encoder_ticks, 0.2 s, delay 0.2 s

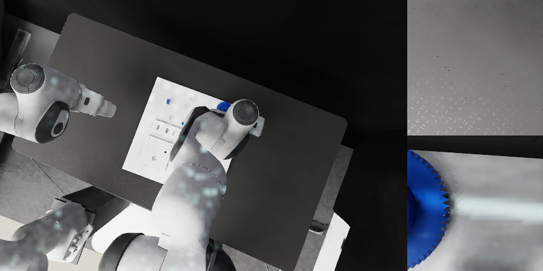R joints 30 38 -23 -120 30 151 26, 566 -203 26, -1 0 -100, 6 -100 0, 11. L joints 7 4 -5 -147 0 150 47, 449 268 142, -1 -1 -100, 0 -100 1, 28. Camera 448 -132 910, 4 2 -100, 35 -94 0
2392,2476,1781,687,2387,3768,2344,11,2122,2091,1996,376,2050,3760,2582,28

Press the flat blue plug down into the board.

2390,2479,1782,693,2387,3766,2341,44,2122,2091,1996,376,2050,3760,2582,30
